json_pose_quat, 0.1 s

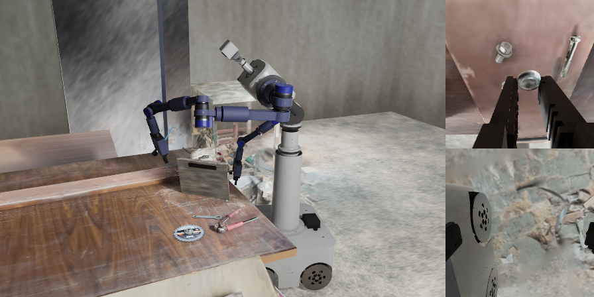R 227 -421 -327, 14 1 -99, -3 -100 -1, 82. L 691 175 90, -26 -8 -96, 28 -96 0, 13. Base. Camera 614 2145 867, -11 -93 -34, -99 12 0
{"right": {"position": [0.227, -0.421, -0.327], "rotation": [0.006, -0.997, 0.016, -0.072], "gripper": 0.082}, "left": {"position": [0.691, 0.175, 0.090], "rotation": [0.020, 0.981, 0.140, -0.135], "gripper": 0.013}, "base": [0.000, 0.000, 0.000]}

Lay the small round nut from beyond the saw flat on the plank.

{"left": {"position": [0.686, 0.153, 0.091], "rotation": [0.019, 0.981, 0.137, -0.137], "gripper": 0.000}, "base": [0.000, 0.000, -0.003]}
